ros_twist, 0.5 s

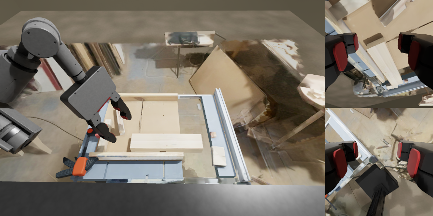R 258 -506 411, 30 -2 -95, -66 -73 -19, 106. L 515 207 128, -4 -23 -97, 89 -46 7, 106. Base. Camera 137 0 750, 62 1 -78, 1 -100 0

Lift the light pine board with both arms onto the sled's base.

right_twist: {linear: {x: 0.000, y: 0.000, z: 0.000}, angular: {x: 0.00, y: 0.00, z: 0.00}}
right_gripper: {position: 0.106}
left_twist: {linear: {x: 0.010, y: -0.119, z: -0.044}, angular: {x: -0.05, y: 0.14, z: 0.54}}
left_gripper: {position: 0.106}
cmd_vel: {linear: {x: 0.000, y: 0.000}, angular: {z: 0.000}}
